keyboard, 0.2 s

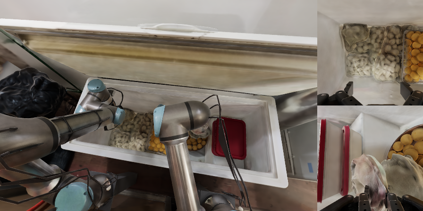R 191 1125 286, 80 54 -25, -53 84 9, 27. L -352 884 305, -2 99 -14, 99 0 -17, 88. Camera 1456, -6 92 38, 100 7 0

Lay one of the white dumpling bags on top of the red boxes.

R> r12 s3 e1 x27 L> x1
